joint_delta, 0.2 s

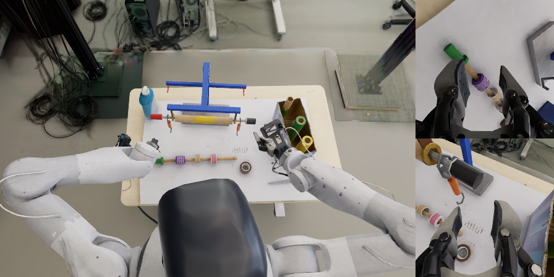R joints 77 -29 -98 -133 13 10 -9, 447 -211 249, 79 48 -38, 52 -85 1, 39. L joints -21 -43 42 -122 -126 23 49, 433 203 133, 51 3 -86, 77 -46 44, 39. Camera 8 -3 1213, 40 -1 -92, -2 -100 1

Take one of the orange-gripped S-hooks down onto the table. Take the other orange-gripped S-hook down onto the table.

R458520507493475529467499 L484523538442649489500499
